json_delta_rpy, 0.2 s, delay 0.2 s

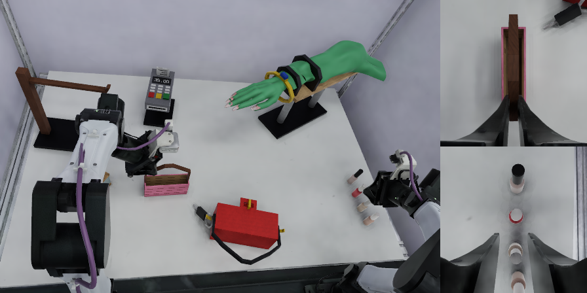R 270 -457 93, 79 0 -61, 0 -100 0, 32. L 320 185 130, 7 -76 -65, -100 -7 -3, 10. Camera -118 200 859, 56 -21 -80, -11 -98 18

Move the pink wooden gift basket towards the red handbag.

{"right": {"position": {"x": 0.5, "y": -0.2, "z": 1.3}, "rotation": {"roll": -0.4, "pitch": -0.4, "yaw": -0.1}, "grip": 0.36}, "left": {"position": {"x": 0.7, "y": -0.4, "z": 0.4}, "rotation": {"roll": 0.4, "pitch": 0.0, "yaw": 0.0}, "grip": 0.00}}
